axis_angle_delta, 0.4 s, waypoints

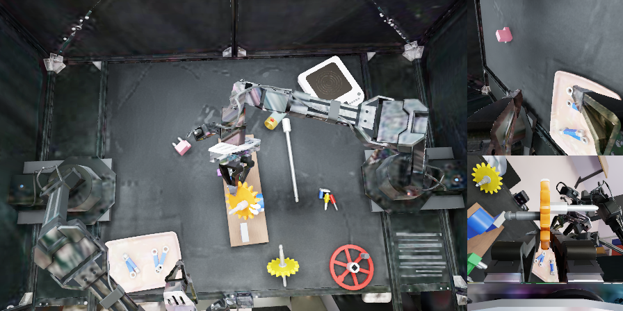R -51 15 280, -86 8 -50, -38 55 74, 10. L -234 151 135, 80 -2 -60, -60 -16 -79, 53. Camera -158 24 1053, 23 -1 -97, -4 -100 0

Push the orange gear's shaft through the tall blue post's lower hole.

right position: 5.8 -6.2 3.2; rotation: -0.57 0.68 -0.45 18.8; gripper: 0.0
left position: 0.0 0.0 0.0; gripper: 5.5
